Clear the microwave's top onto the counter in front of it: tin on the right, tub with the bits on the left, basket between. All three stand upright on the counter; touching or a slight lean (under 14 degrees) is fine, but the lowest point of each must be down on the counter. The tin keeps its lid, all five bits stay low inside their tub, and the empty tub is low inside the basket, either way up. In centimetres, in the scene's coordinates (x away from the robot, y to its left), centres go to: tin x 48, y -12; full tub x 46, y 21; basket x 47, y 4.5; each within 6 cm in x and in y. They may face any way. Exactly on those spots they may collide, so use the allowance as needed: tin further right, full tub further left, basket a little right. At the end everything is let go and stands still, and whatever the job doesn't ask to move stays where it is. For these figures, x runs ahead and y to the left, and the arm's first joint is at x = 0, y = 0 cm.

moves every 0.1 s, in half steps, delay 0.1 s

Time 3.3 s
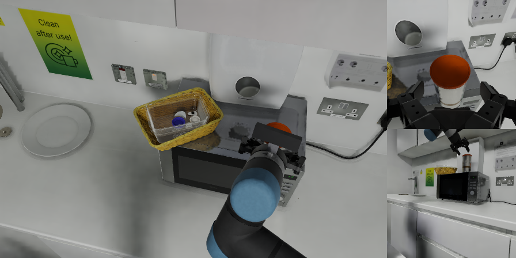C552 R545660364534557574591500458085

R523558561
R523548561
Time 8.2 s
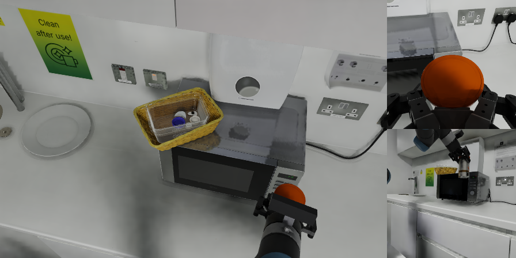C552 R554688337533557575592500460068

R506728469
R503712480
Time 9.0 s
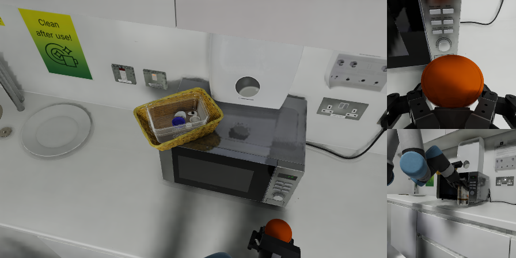C552 R556730333532557576592499461068

R497516498
R497510498
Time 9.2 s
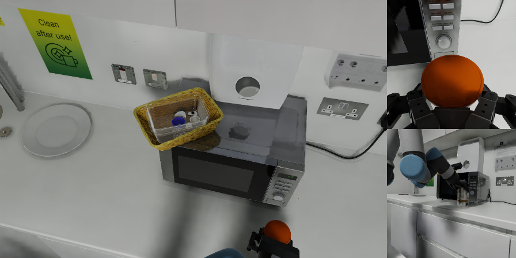C552 R556731333532557576592499461068

R497508498
R498506499
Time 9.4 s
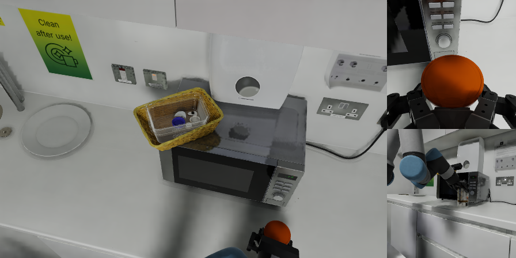C552 R556732333532557576592499461068

R500504497
hold
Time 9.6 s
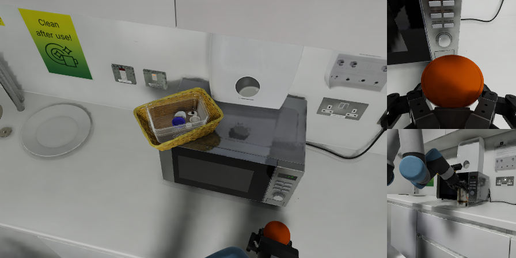C552 R556732332532557576592500461068

hold
hold
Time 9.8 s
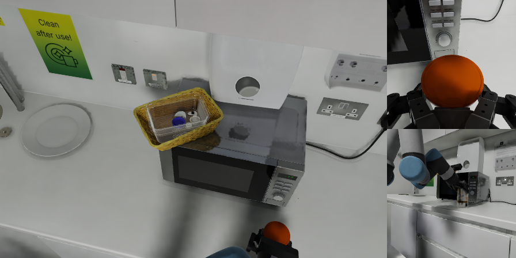C552 R556732332532557576592500461068

hold
R500498500500500500517
R500498500500500500517
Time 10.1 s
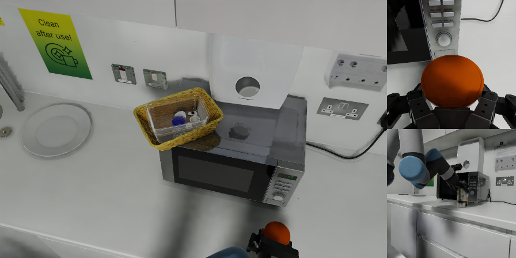C552 R556732332532557576592500461068

R495484491500500500517
R491468480500500500517
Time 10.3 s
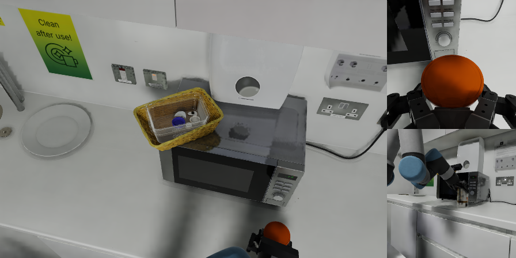C552 R556732332532557576592500461068

R483434461500500500517
R472406445499500502505
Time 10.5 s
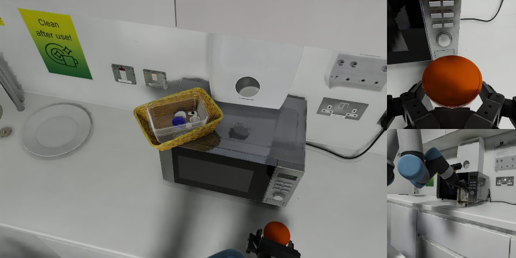C552 R555731331532557576592500461082

R454374456494506511500
R435352472488510521500
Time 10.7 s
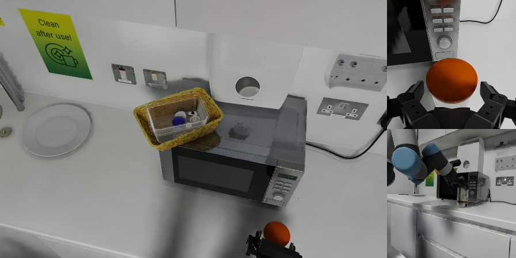C552 R554726328532558575592500461085

R414334506481518536500
R397320533476524550500
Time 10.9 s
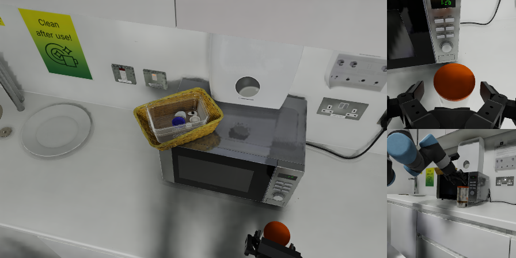C552 R551718326531560574591503459085

R385310555471528556500
R375302567469530562500
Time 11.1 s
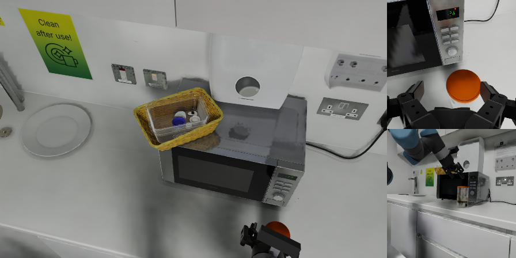C552 R546708328528567569589510455085

R368302580468532564500
R364304589466532565500
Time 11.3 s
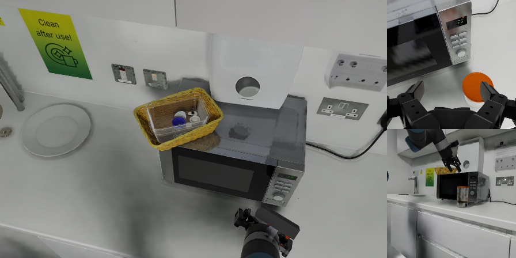C552 R539697332522574563584518449085

R360322603465532564500
R357338619464532566500
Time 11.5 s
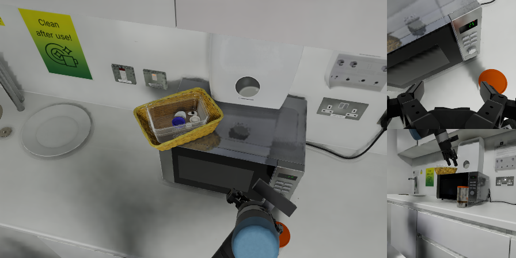C552 R532686338515581556577526442085

R357366636465532564500
R358390650466532562500
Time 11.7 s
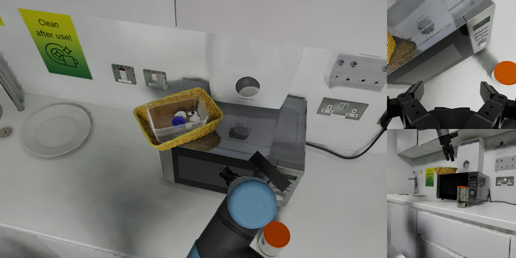C552 R524676345507587549569531435085

R368418651469528555500
R381442648473526550500
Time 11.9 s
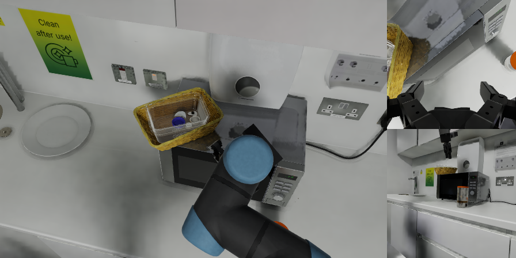C552 R515669353498590543560535428085

R402462624479520539500
R421476603484514530500
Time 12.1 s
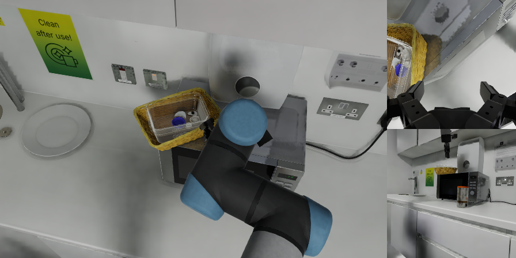C552 R508665362491592538552537423085

R447486570489510520500
R465492544494506511500
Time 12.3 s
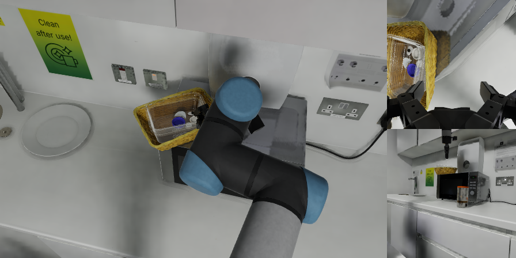C552 R504663369485593535546537420085

R480496525498502506500
R487496513
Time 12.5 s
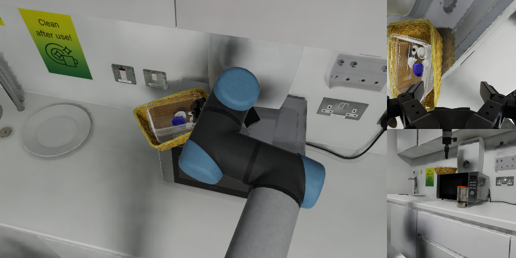C552 R501663372483593533544537418085

R491498508
R493498505
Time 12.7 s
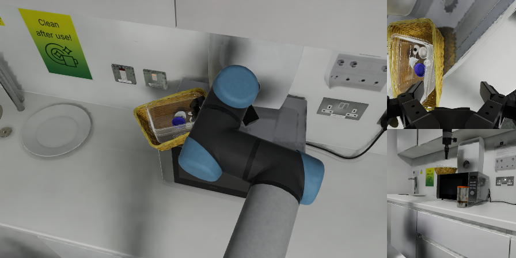C552 R501663372483593533543537418085

R495498503
R496498502
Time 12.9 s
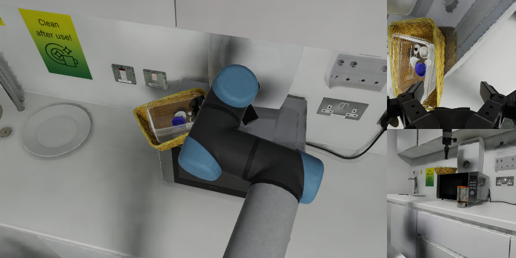C552 R500663373483593533543537418085

hold
hold
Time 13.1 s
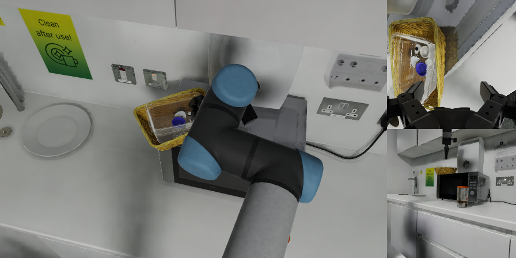C552 R500663373482593533544538418085

hold
hold
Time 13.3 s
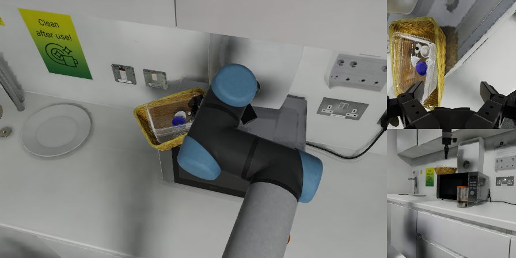C552 R500663373482593533544538418085

hold
R495508509500500500460
R491518518500500500460
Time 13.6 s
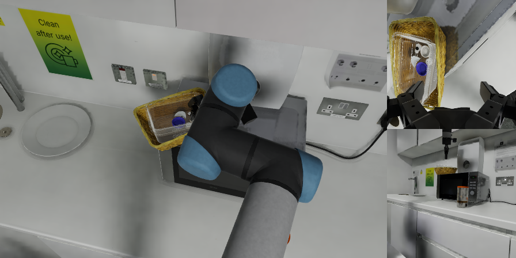C552 R500663373482593533544538418085

R484528530500502500460
R478536541
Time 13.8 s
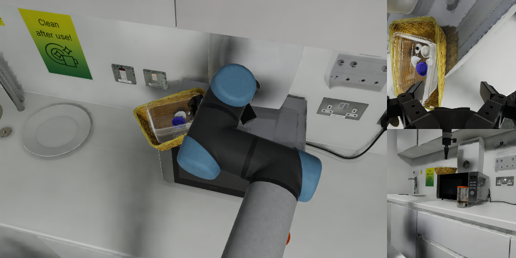C552 R499663374482593533544538418080

R474542546500502500460
R472546549500502500461
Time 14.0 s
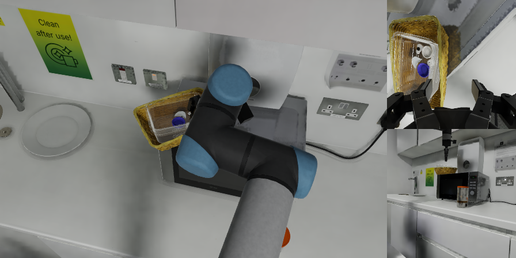C552 R498665376482593533543538418053

R474548546500500500476
R475548544500500500476
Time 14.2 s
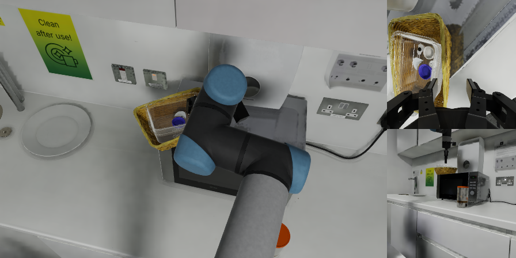C552 R496668379482593533543538418042

R480550538498500499481
R484552533498500499493
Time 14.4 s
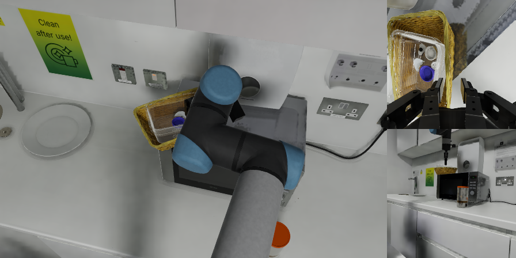C552 R495671382482593533543538418025

R486554527
R488554521
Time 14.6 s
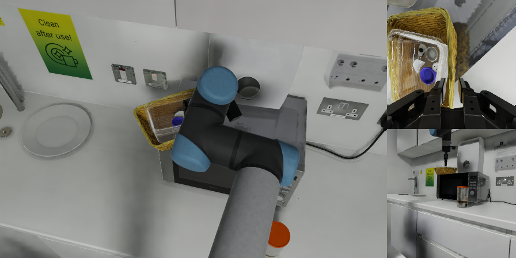C552 R494673384483593534543538418021

R492546514
R495532509
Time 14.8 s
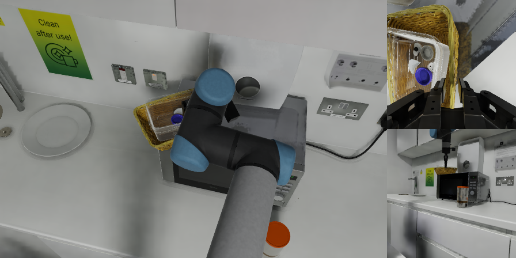C552 R493676385483593533543538418021

R496520505
R499514502
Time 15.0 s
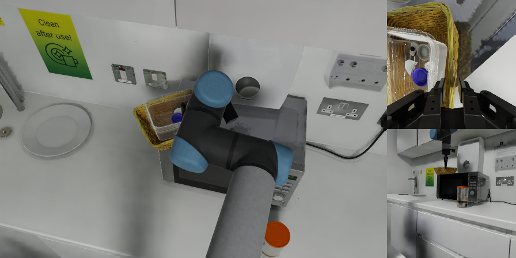C552 R493678386483593533543537418021

R500510500
R500508500
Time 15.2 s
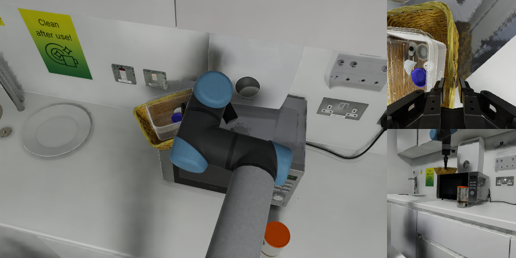C552 R493679386483593533543537418021

R500506500
hold
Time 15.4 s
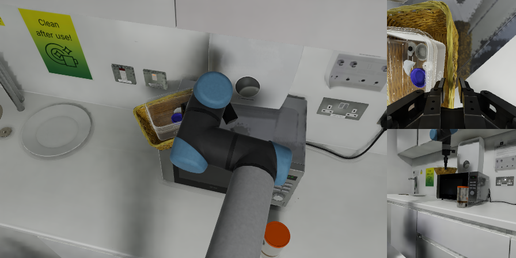C552 R493679386483593533543537418021

hold
hold
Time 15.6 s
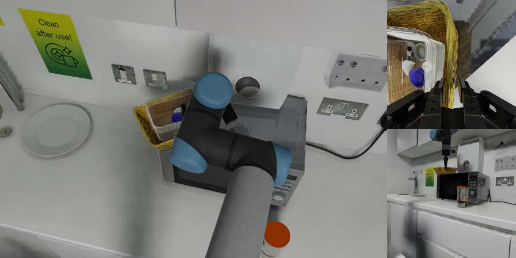C552 R493680386483593533543537418021

hold
hold
R500498500502500501479
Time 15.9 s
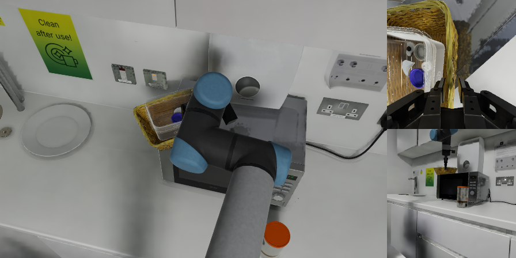C552 R493680386483593533543537418021

R500498500500500500479
R500498500500500500479
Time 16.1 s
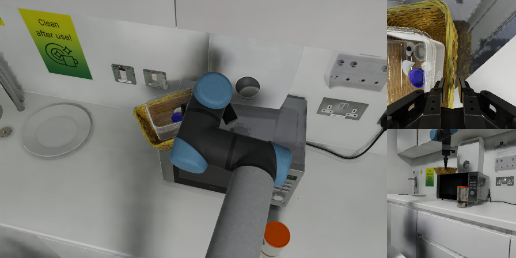C552 R493680386483593533543537418021

hold
R501482498495500496488
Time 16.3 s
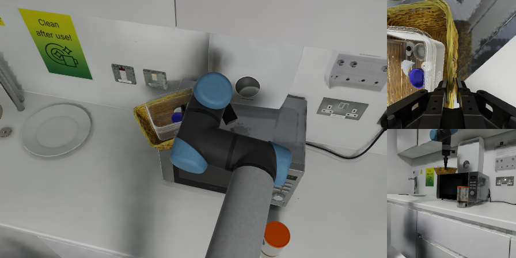C552 R493680386483593533543537418010

R501468498489500494493
R502454501486500492493
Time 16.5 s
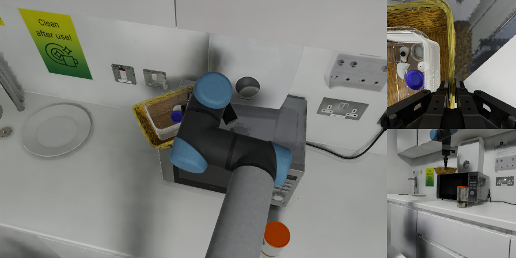C552 R493679386483593532543536417007

R502446501482500491493
R502456501485500493493
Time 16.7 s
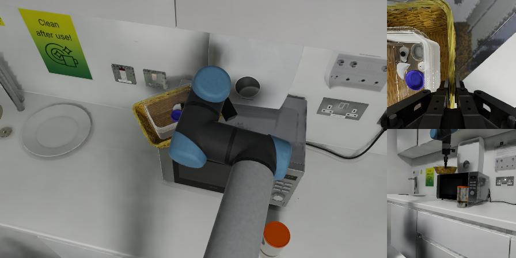C552 R493677386485594530544533416007

R500468500489500494493
R500482500492500497493
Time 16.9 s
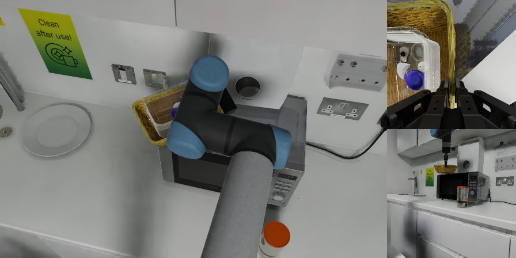C552 R493674386486596526544530415007

R500490500
R499496502
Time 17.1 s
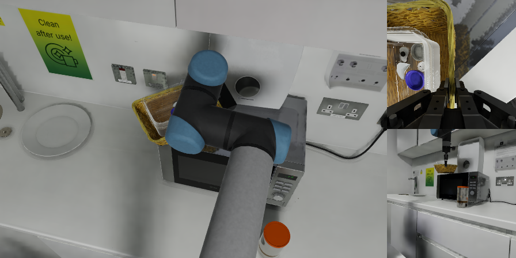C552 R493673386487596524544528415007

hold
hold
